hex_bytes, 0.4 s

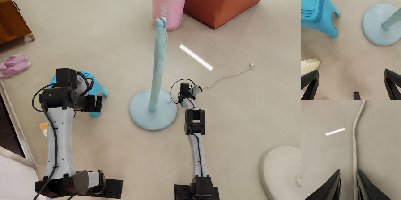R 318 1037 769, 50 56 65, 56 37 -74, 25. L -254 622 397, 5 88 47, 100 -1 -7, 98. Camera 1056, 1 83 56, 100 -1 0

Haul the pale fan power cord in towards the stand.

8127FF7FD800800800BF1800800800800800800000
